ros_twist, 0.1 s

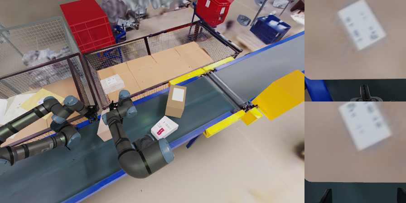R 224 -123 551, -25 17 -95, 89 42 -16, 88. L 153 47 565, 10 -27 -96, -93 -36 0, 0. Camera -150 -550 1628, 50 19 -85, 35 -94 0

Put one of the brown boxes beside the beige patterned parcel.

right_twist: {linear: {x: -0.010, y: 0.026, z: 0.006}, angular: {x: 0.00, y: 0.00, z: 0.00}}
right_gripper: {position: 0.088}
left_twist: {linear: {x: 0.012, y: -0.027, z: 0.007}, angular: {x: 0.00, y: 0.00, z: 0.00}}
left_gripper: {position: 0.000}
